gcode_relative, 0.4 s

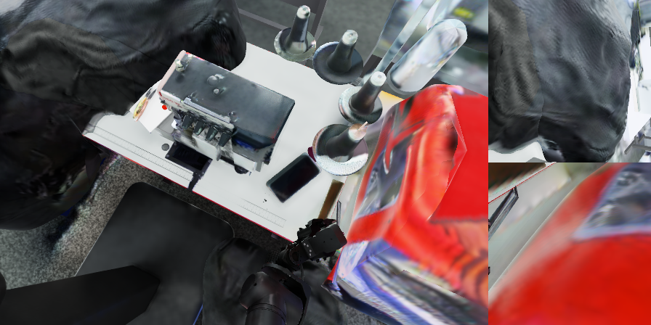R 364 -555 21, 65 -53 -54, -62 -78 1, 31. L 363 334 307, 80 -20 -57, -26 -97 -2, 107. Camera 220 -345 783, 26 13 -96, 44 -90 0

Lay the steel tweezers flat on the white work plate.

T1 G91 G1 X-0.2 Y0.6 Z-0.4 A0.0 B0.0 C0.0 S31.0
